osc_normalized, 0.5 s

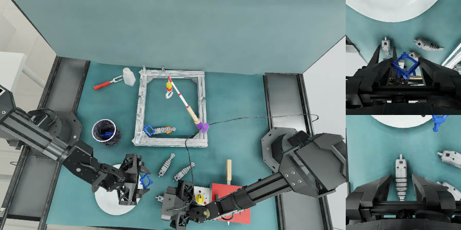R -211 -9 16, 9 62 -78, 99 -11 2, 39. L -154 71 96, -1 -49 -87, 100 3 -3, 47. Camera -175 -21 802, 36 2 -93, 7 -100 1

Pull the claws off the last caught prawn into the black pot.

[-0.009, -0.085, 0.100, 0.000, 0.000, 0.000, -0.11, 0.323, 0.115, 0.074, 0.127, 0.050, 0.374, -0.01]
